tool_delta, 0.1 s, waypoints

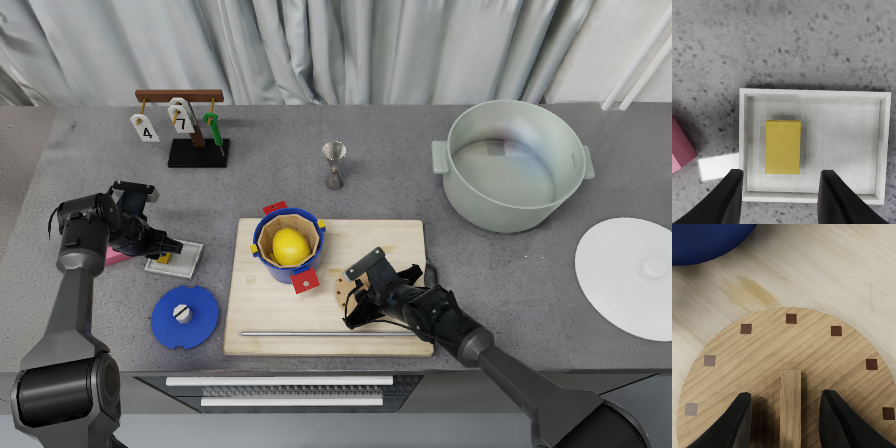R 47 833 323, -37 80 47, 78 0 62, 33. L -353 805 397, 4 97 24, 98 2 -20, 33. Camera 870, -1 87 48, 100 1 0

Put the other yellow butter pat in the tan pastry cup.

R500500500500501500498 L499500500500501500501
